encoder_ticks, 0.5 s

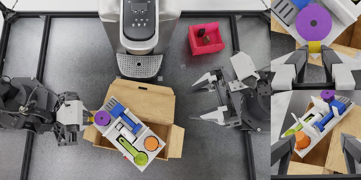R joints 6 -42 56 33 10 -19, -52 -130 278, -19 91 -37, 96 10 -26, 61. L joints -28 -24 51 33 38 -54, -76 160 155, 8 -59 -81, -100 -9 -4, 16. Camera -165 1 815, 27 2 -96, 1 -100 -2
2113,1567,2680,2423,2163,1831,61,1733,1770,2628,2423,2475,1429,16

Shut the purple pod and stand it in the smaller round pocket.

2113,1568,2681,2423,2162,1831,62,1736,1782,2625,2421,2472,1435,34
